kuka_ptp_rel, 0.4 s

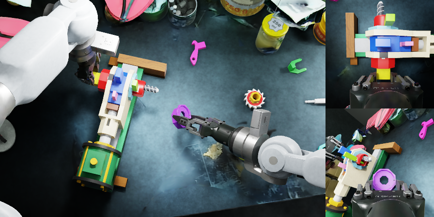R joints -40 25 -44 114 106 7 9, 426 -101 101, 63 58 -51, 8 -70 -71, 55. L joints -28 -72 95 -62 -28 12 66, 577 103 127, -3 -1 -100, -89 45 2, 33. Camera 91 33 1278, 30 -7 -95, -23 -97 0

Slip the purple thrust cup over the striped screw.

R: PTP_REL {A1 -6.17, A2 7.40, A3 3.40, A4 -10.05, A5 12.74, A6 6.42, A7 -19.94}
R: GRIP(13.2)
L: GRIP(0.0)
